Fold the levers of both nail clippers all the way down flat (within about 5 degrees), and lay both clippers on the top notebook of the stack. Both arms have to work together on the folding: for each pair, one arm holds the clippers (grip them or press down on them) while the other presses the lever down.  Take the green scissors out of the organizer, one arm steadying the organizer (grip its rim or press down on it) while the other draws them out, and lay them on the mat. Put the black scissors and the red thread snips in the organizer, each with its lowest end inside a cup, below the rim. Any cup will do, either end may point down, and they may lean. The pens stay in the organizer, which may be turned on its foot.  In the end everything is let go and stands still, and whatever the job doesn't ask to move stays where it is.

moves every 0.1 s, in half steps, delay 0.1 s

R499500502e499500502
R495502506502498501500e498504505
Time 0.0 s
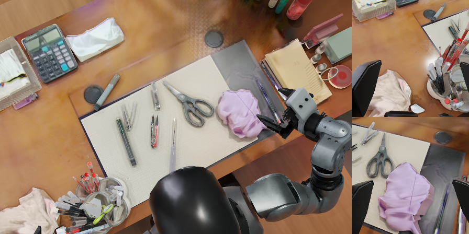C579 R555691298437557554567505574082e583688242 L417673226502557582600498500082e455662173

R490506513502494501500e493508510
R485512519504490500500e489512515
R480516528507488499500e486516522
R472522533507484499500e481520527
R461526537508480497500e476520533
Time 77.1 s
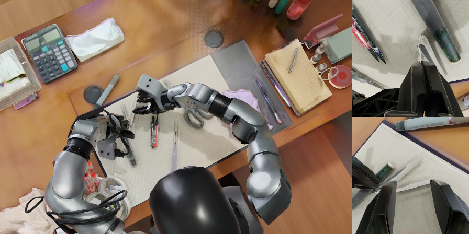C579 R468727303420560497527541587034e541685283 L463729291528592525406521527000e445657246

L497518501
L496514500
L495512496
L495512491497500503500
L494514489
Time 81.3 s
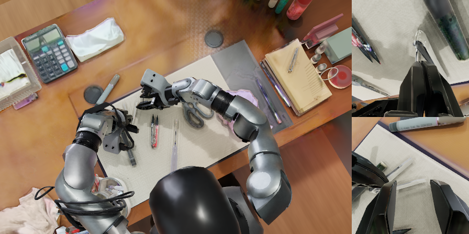C579 R470727306420559496527542587034e542684284 L465732296526593526406519527000e448660250

L503512488
L503510488
L503512488
L503510488
L502510490
L503512488
L502510490
L503512488
L501500494499500497500
L500488500502498496500
L496488489
L490488482
L489490482
L497498492
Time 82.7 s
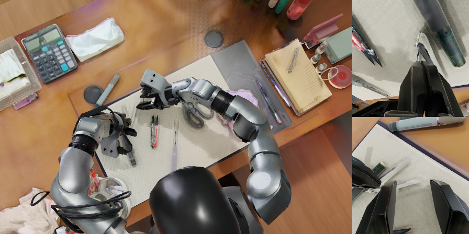C579 R470727306420559497527541587034e542684284 L464731293527593525406521525000e447659248

L498506499
L498506504
L496506500499502502500
L494508495
L493510490497500503500
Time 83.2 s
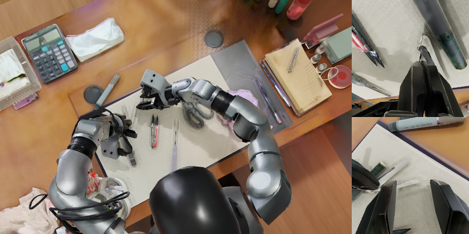C579 R470727306420559497527541587034e542684284 L464731292529592526406522526000e446659247

L491514487496500505500
L490516482493500506500
L490516482493500506500
L491516485494500504500
L491514485494500504500
L491514485494500504500
L493514486494500504500
L493514486494500504500
L493514486494500504500
L493514486494500504500
L493514486494500504500
L493514486494500504500
L493514486494500504500
L493514486494500504500
L493514486494500504500
L493514486494500504500
R497506492500500500481 L493518486494500504500
R495512482500502500481 L493522486494500504500
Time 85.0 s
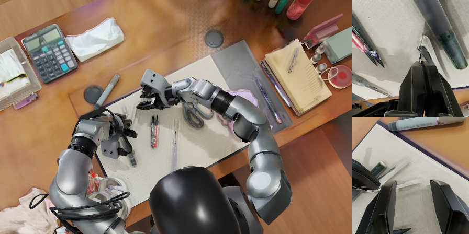C579 R470727306420560497527541587030e542684284 L464731293529592526406522526000e446659247

R492518479500500500474 L493522486494500504500
R488520477499498502484 L491520485496500505500
R491526485499498502495 L490520484495500506500
R497534492 L493520481493502506500
R498528495 L490520482493500506500
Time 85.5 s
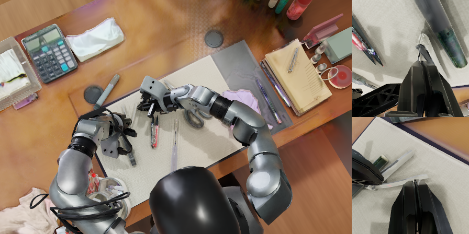C579 R469732303419559497527542587000e542687282 L464731293529592527406522526000e446660247

R489516495 L491520481491500505500
R478506494 L493520481491500505500
R472502494 L493520481491502505500
R469500495 L492520479492500503500
R468500494 L495520478492502503500
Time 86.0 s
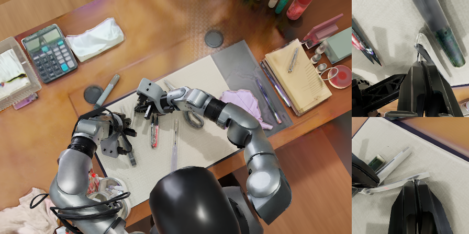C579 R467734302420559497528542586000e538688281 L464731294528592528406521526000e446660248

R468500494 L497520479492502503500
R468500492 L497520479492502503500
R469500490 L498518479492502503500
R477500492 L498518479492502503500
R486500492 L501518478491502500500
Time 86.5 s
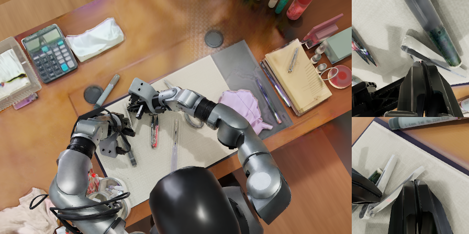C579 R461734303420560498529541586000e532686281 L462732294526592528405520525000e446660247

R492500490 L503516479491502500500
R498494495 L503516479491502500500
R501488498 L503516479491502500500
R501482498 L503516479491502500500
R503482503 L503516479491502500500
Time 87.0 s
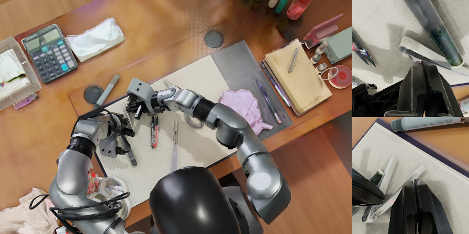C579 R461734302420560497528541587000e532686281 L462732294526592528405519525000e446660247

R500482504 L503516479491502500500
R499482502499500502524 L501516478491502500500
R499482502499500502524 L501516478491502500500
R500480500501500503517 L501516478491502500500
R501486498 L503516479491502500500
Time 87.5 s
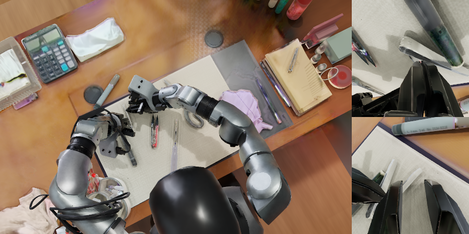C579 R462731304420560497528541587022e533685282 L462732294526592528405519525000e446660247

R501486498 L503516479491502500500
R501488498 L500516480491502500500
R500488500 L500516480491502500500
R501490498 L502516481491502500500
R500490500 L500516480493502501500
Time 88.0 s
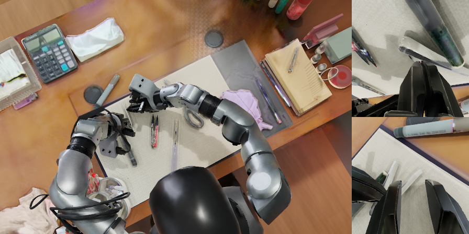C579 R463729304420560498527540587023e535685283 L462732294527592528405520525000e446660247

R500488500 L500516480493502501500
R502490501 L502516481493502501500
R500486500 L502516481493502501500
R502488501 L503516479493502501500
R500486500 L503516479491502500500
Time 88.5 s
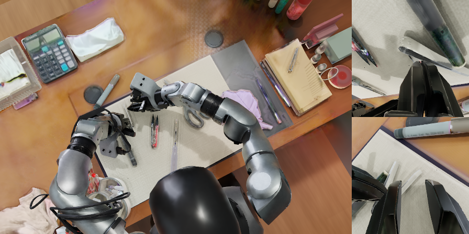C579 R463728304420560498528540587023e536684283 L462732294527592528405520525000e446660247

R500488500 L503518479491504500500
R498490499 L501518478491502500500
R496492498 L498516479491502500500
R498494499 L500516480492502503500
R498494499 L498516479492502503500
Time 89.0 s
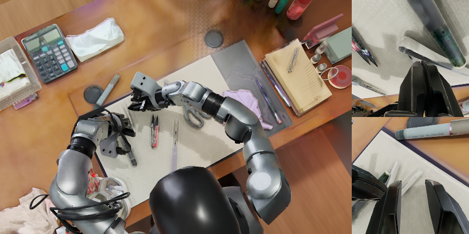C579 R464726304420560497527540587023e537684284 L463732294527592528405520525000e446660247

R498496499 L498516481492502503500
L499516482493502501500
L498516481493502501500
L498514481493502501500
L498516481492502503500
L499516482492502503500
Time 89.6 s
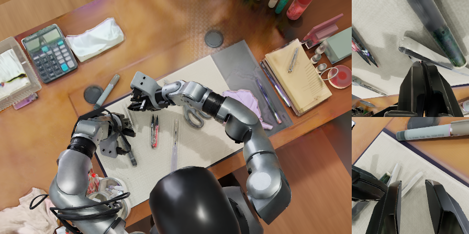C579 R464726304420559497527541587023e537684284 L463732294527592528405520526000e446660247

L498516481493500501500
L498514481493500501500
L499514482493500501500
L502516481491502500500
R496500500491506500500 L502506486493502501500
R496500500483512499500 L499496488
R495502502477516498500 L498490490496500500500
R497502501484510497500 L498490495
R497504501486510498506 L497486503
R498504499486510498506 L496480509504500500500
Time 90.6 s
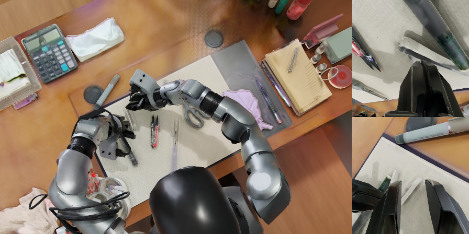C579 R463726304420559497534550580024e535684283 L463732291527593524406520526000e446659247

R496504498483512499500 L499476513
R496502498485512500500 L500472515507500499500
R496502498489508499500 L498476514507498499500
R496502498491506500500 L500482509505498498500
R501506498490506498500 L503486503505498498500
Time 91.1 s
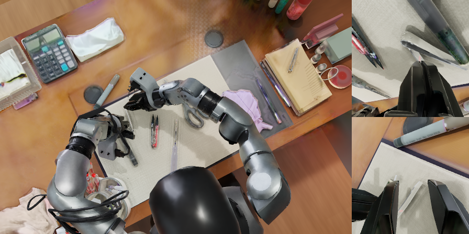C579 R462726304420559497540557572029e534684283 L462730291527594523406520527000e446658247

R498502499491506500500 L505486502505498498500
R498500499492504498500 L505486504505498498500
R496500498494504499500 L506486505507500499500
R497502497494504499500 L504488506507500499500
R497502497494504499500 L504486506507500499500
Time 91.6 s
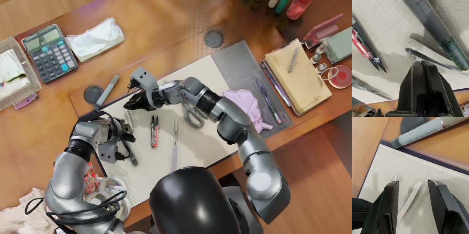C579 R462726305420560498543560567029e533684283 L463730289527594523406520526000e444657246

R500504496494502499500 L504488506507498499500
R502506496492502498500 L503488503505498498500
R499502497494502499500 L504488506506498496500
R497502497494504499500 L505488504505500498500
R497502497494504499500 L505488504505498498500
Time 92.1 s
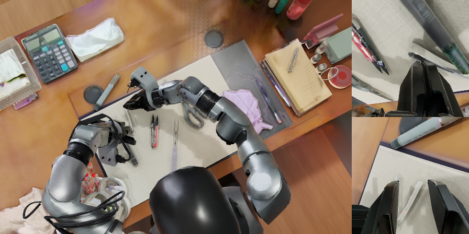C579 R462726305420560497545563564029e532683283 L463730287527593523406521526000e443657244

R495502498485510500505 L504490506
R495506498474516499505 L504488511507498499500
R495504498478514499500 L501488512507498499500
R497504497487508499500 L501488512505500498500
L501488512
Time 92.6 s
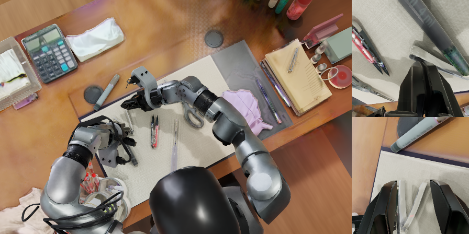C579 R460727305420559497550570552033e530683282 L463730286526593524406520526000e443657243

R500502496 L501488512
R500502496 L499490511
R500502496 L500494509
L499496506
L498498504
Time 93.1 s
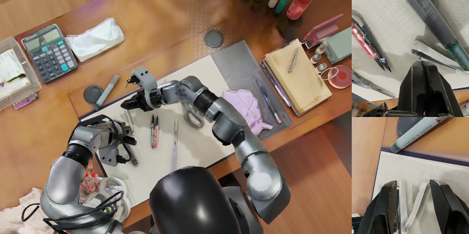C579 R460727304420560497550570551033e530683282 L464729287527593525406521527000e443656243

hold
hold
hold
R508498493508502497500 L496496500
R516496483515502496500 L491492500
R521486479521502497500 L487488500
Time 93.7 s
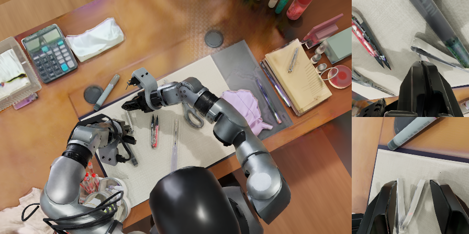C579 R461728304421561498551569551033e531684282 L464728288528593526406521527000e443656243

R515480487521502498500 L486492498
R515480487521504498505 L483494499
R517486486521506497505 L483496499
R521486483523506497500 L481496502
R516484490521506498500 L485498500
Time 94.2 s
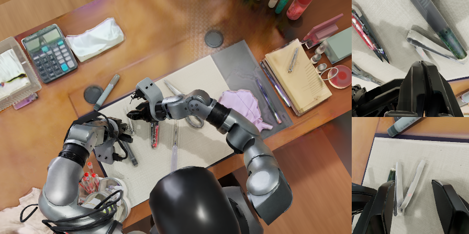C579 R466727298424564509555557560037e540692277 L462726289529592526406522527000e443655243

R516486490523506497500 L483500503
R517490486525506494500 L484500506
R518492484527506495500 L483500508
R514494484529506494500 L484502510
R509496484530506492500 L484504510
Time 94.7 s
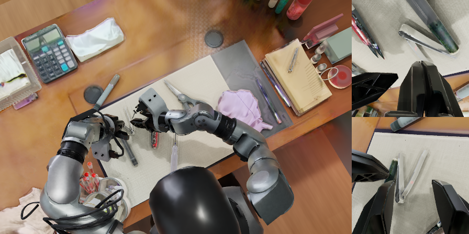C579 R469724294426564520558547567037e544696273 L460725290529592526406522527000e444655244

R507498485527506493500 L483504512
R503498484525506494500 L485506509
R502500486525506494500 L489508506498500505500
R500500485523506493500 L489510504498502505500
R501502487520506494500 L490510502497502507500
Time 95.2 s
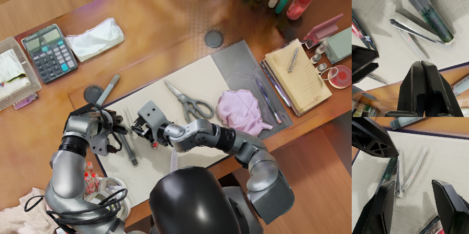C579 R470724291430563534563530572037e545699269 L458724294528592527406521527000e445655246

R501502489518506495500 L488510501498504508500
R502504490517504497500 L491510500498504510500
R502502490515504496500 L491510500498504510500
R502502492515504496500 L494508499498504510500
R500500491512504497500 L492508498498504510500
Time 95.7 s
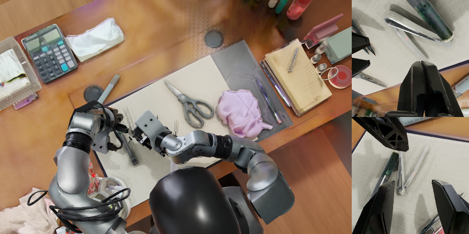C579 R470724288434561545565517574037e544700267 L459726296525593525406517531000e447656248

R502502492512504497500 L492508498498504510500
R502502495510504498500 L494506499498504508500
R501502494510504498500 L491506500499504511500
R502502492510504498500 L493506501499504513500
R502502490510504498500 L494506499499506513500
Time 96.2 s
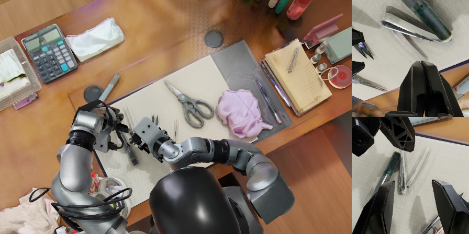C579 R469724286436558550567510574037e543701265 L459727296522595524407513533000e448656249

R503502493510504498500 L495506498499506513500
R502500492510502498500 L495508498499506513500
R502502492512502499500 L498508499499508513500
R501502489512504499500 L496508498499508513500
R500502491510504498500 L495506498499506513500
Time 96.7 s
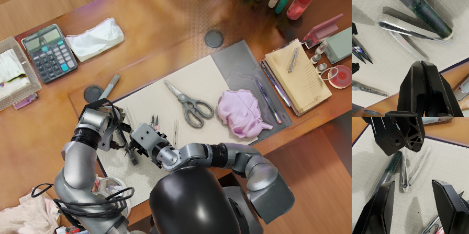C579 R469724285437556554567504574037e542702264 L459727297517596524407507537000e450656251

R501502494505502498500 L493506497498504510500
R505504498 L493504497498502505500
R504502500 L491502496
R504502500 L490502498
L491502496
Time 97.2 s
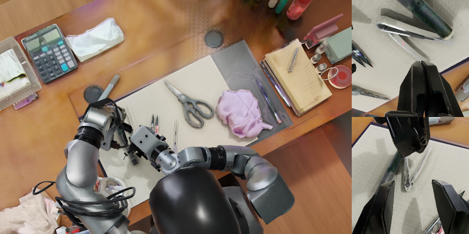C579 R469724284438555556568500574037e541702263 L460728297514596523408504540000e451656252

L492502498
L496500500
hold
hold
hold
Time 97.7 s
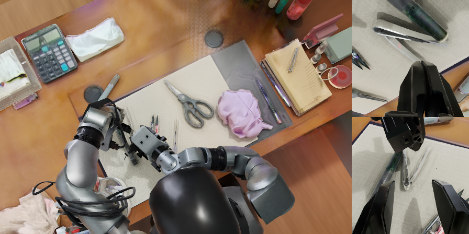C579 R469724284439555557568500573037e541702263 L459728296513597522408503540000e451656252

L501512498
L501524498
L502534496
L501536498
L509524504
L519512511
L525502513
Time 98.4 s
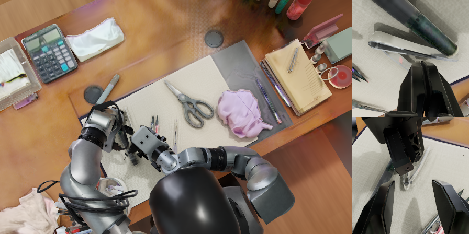C579 R469724284439555557568500573037e541702263 L460734296513597522409503541000e451660253

L529502513
L524486511
L514472508
L509466513
L516472518
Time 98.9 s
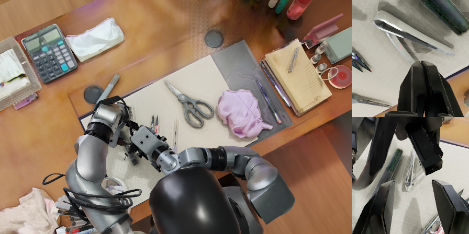C579 R469724284439555557568500573037e541702263 L463731299511597523409501541000e454659255

L517482521
L513488519
L510492516
L509494513
L508494512
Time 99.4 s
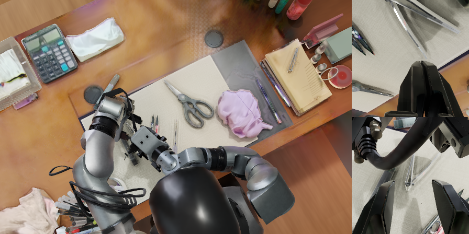C579 R469724284439555557568500573037e541702263 L466728303512597522409502541000e458658257

L506494511
L506496511
L501498507
L498498504
L496500500
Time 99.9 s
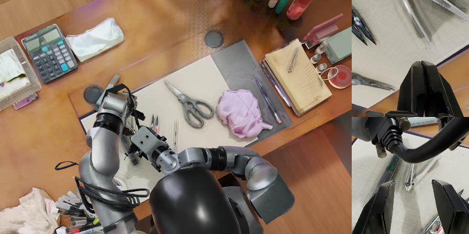C579 R469724284439555557568500573037e541702263 L467727305513597523408503540000e461659258

hold
hold
hold
hold
R500500500500500500489 L501502498502514501500
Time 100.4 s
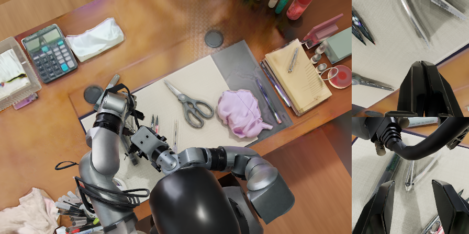C579 R469724284439555557568500573037e541702263 L467727305513597523408503540000e461659258

R500500500500500500489 L501502498504528500500
R500500500500500500480 L503502499506538501500
R500500500500500500486 L500500500508540502500
R500500500500500500479 L503500499507542499500
R500500500500500500485 L501500498507542499500
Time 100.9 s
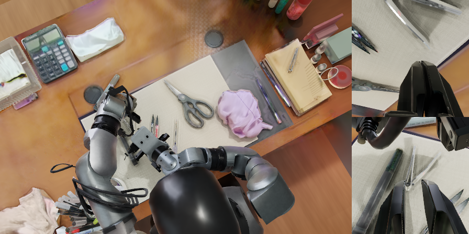C579 R469724284439555557568500573010e541702263 L467728305518596522419502558000e459659257

R494506504 L503500499506534501500
R488514508500498500500 L501502498504524500500
R484518510 L503502499503518499500
R482514510502496501500 L500502500503514499500
R482512510 L498502499503512499500
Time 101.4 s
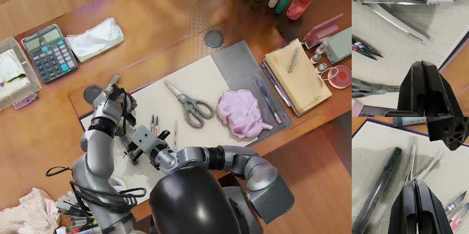C579 R468727285439555557568500573000e541702263 L468727305523595522433500574000e458659257

R483512508 L498502499503510499500
R486508507 L498502499500508500500
R489508504500496500500 L499504497500510500500
R491508505 L499504497502512501500
R492508503 L501502498503514499500
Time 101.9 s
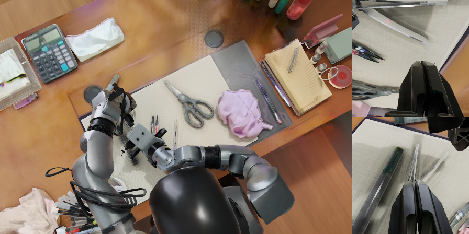C579 R466729286438555556567499574000e539702263 L468727305524595521438499579000e458659257

R493508506 L499502497503514499500
R492506503 L501504498501512498500
R492506503 L498502499503510499500
R496506500 L498502499502508501500
R498508499 L501502498503512499500
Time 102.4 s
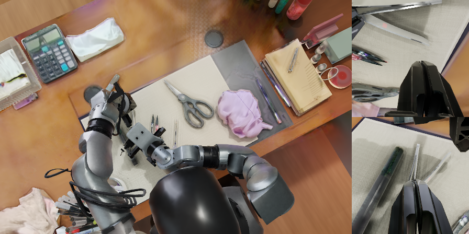C579 R465731287437554556567500575000e539702263 L468728305527594520446497584000e457660256

R502510496 L502502496501514498500
R502512495498498495500 L501502498503518499500
R504516495498498495500 L498502499503518499500
R505516494497498492500 L498502499503514499500
R507518494497498492500 L500502500503514499500e507502503
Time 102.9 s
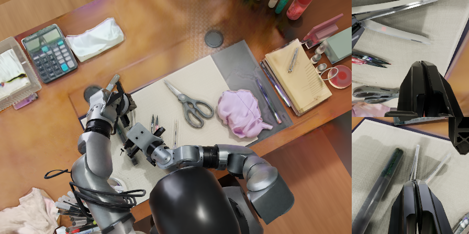C579 R465731287437553556567500575000e539702263 L468728304529594518455497589000e457661256

R510522493497498492500 L500500500503516499500e507502503
R510522493497498492500 L500500500503516497500
R511524494496498489500 L499496502505516498500
R512526492496498489500 L502500501503514499500
R512524492496498489500 L500502500500508500500
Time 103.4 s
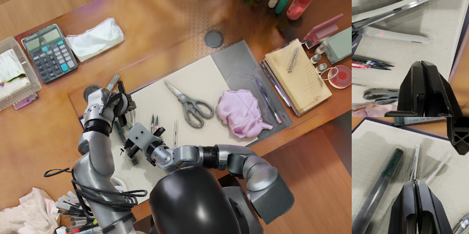C579 R465731287437553556567500574000e539702263 L468728304532593516467495594000e458661257

R511524494496498489500
R511524494496498489500
R512524492496498489500
R512524492496498489500
R511524494496498489500
R511524494496498489500
R511524494495498491500
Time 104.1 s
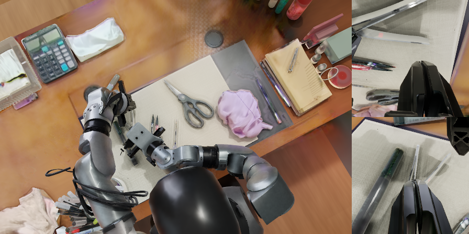C579 R465731287437553556567500575000e539702263 L468728304532593515470495595000e458663257

R510522493495498491500
R510520492495498491500
R510522492495498491500
R510522493495498491500
R510524493495498491500
R510522493495498491500
R510520492497498492500
R510520492497498492500
R510520493497498492500
R511522494495498491500
R511522494495498491500 L504512495
R510522493495498491500 L508526493
R510522492495498491500 L509534491
R510522492495498491500 L505532494
R510522493495498491500 L491518496
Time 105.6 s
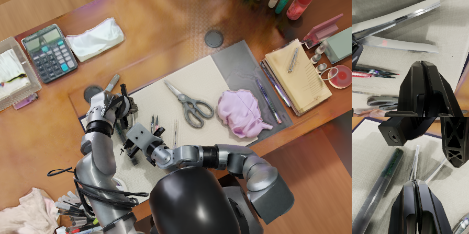C579 R465731287437553556567500575000e539702263 L469733303533593514470496595000e458664257

R511524494495498491500 L479506497
R510524493495498491500 L472500494
R510520492497498492500 L471500491
R510522493497498492500 L469500490
R510520492497498492500 L468502488
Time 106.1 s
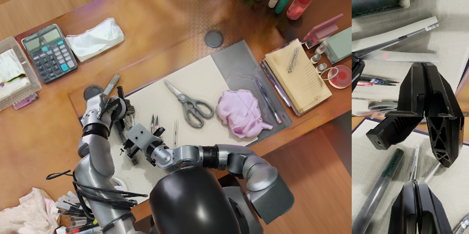C579 R464731287437553556566500575000e539702263 L466734302534593516470495595000e457666256

R511522494495498491500 L468504488
R511520494497500492500 L470504489
R511522494496500489500 L473506488
R513522495498500490500 L478506490
R511524494495498491500 L479506488
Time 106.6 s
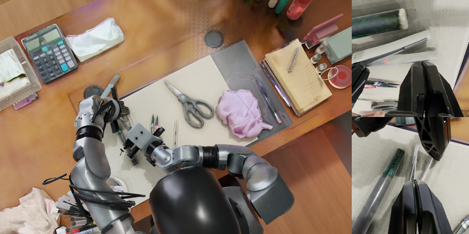C579 R464731287436553556566500575000e539702263 L463733301535592517471494595000e455666255

R511522494495498491500 L479506488
R511522494497498492500 L477508487
R511522494497498492500 L479508488
R510522493497498492500 L479508488
R511522494497500492500 L483508490
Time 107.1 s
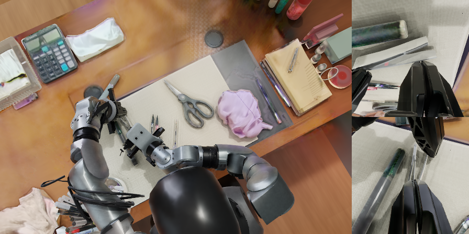C579 R464731287436553556566500575000e539702263 L461733301535592517471494595000e454667254

R511520494497500492500 L486508492
R512520497497500492500 L489508491
R512522497498500490500 L488508492
R512522497498500490500 L491508491
R513522495498500490500 L493506492
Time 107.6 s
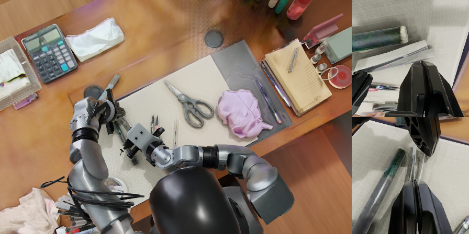C579 R464731287436553556566501575000e539702263 L460733300535592517471494595000e453667254

R511520494497498492500 L493506492
R512522497498498490500 L494506493
R513522495498498490500 L495506496
R513522495498500490500 L495504496
R511520496497500492500 L495504496
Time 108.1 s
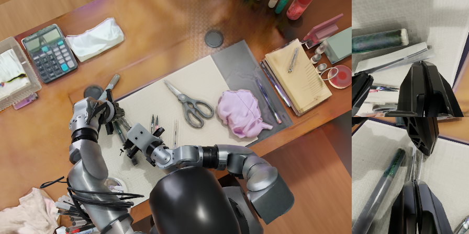C579 R464731287436553556566501575000e539702263 L459733300534593516470494595000e453667254

R512522497498500490500 L497506497
R512522497498498490500 L497504497
R513522495498498490500 L497504497
R511520494497498492500 L497504497
R511520494497500492500 L498504495
R511522494498500490500 L497504497
R512522497498500490500 L498504495
R512522497498500490500 L497504497
R512520497497498492500 L497504497
